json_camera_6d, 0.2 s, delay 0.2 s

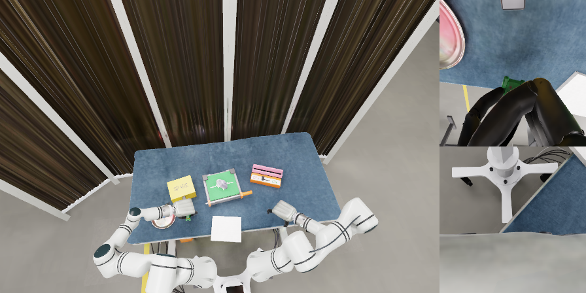R 303 383 1214, -25 76 60, -75 -54 38, 91, tips -24 77 129, -34 153 136, -30 86 77, -42 85 60, -61 80 54. L -167 374 1232, 11 76 64, 95 -27 15, 26, tips 9 93 111, 33 117 141, 31 83 84, 45 84 68, 61 80 58. Camera 1296, -3 -55 -83
{"right": {"position": [0.303, 0.383, 1.214], "rotation": [-0.615, 0.355, -0.704, -0.749, -0.542, 0.381], "gripper": 0.091, "thumb": [-0.024, 0.077, 0.129], "index": [-0.034, 0.153, 0.136], "middle": [-0.030, 0.086, 0.077], "ring": [-0.042, 0.085, 0.060], "little": [-0.061, 0.080, 0.054]}, "left": {"position": [-0.167, 0.374, 1.232], "rotation": [-0.285, -0.594, 0.753, 0.952, -0.267, 0.149], "gripper": 0.026, "thumb": [0.009, 0.093, 0.111], "index": [0.033, 0.117, 0.141], "middle": [0.031, 0.083, 0.084], "ring": [0.045, 0.084, 0.068], "little": [0.061, 0.080, 0.058]}}

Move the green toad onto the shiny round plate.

{"right": {"position": [0.303, 0.383, 1.214], "rotation": [-0.614, 0.356, -0.704, -0.750, -0.541, 0.380], "gripper": 0.096, "thumb": [-0.024, 0.077, 0.129], "index": [-0.034, 0.153, 0.136], "middle": [-0.030, 0.086, 0.077], "ring": [-0.042, 0.086, 0.060], "little": [-0.061, 0.080, 0.054]}, "left": {"position": [-0.221, 0.372, 1.239], "rotation": [-0.429, -0.541, 0.724, 0.889, -0.395, 0.232], "gripper": 0.004, "thumb": [0.010, 0.093, 0.112], "index": [0.033, 0.117, 0.141], "middle": [0.031, 0.083, 0.084], "ring": [0.045, 0.084, 0.068], "little": [0.061, 0.081, 0.057]}}
